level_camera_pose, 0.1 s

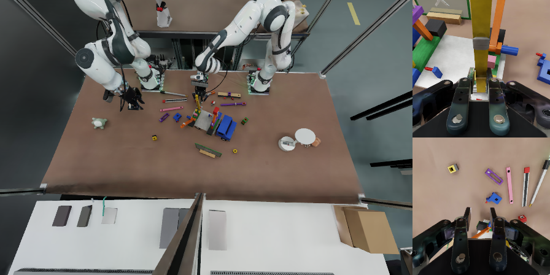R -389 689 435, 9 99 8, 7 -9 99, 33. L -57 908 579, -15 60 -78, -98 2 20, 16. Camera 1053, 0 95 31, 100 0 0
R403672359509599508507491599033 L486727395485560422402502520016

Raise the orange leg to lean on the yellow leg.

L483727394484561422402501521000
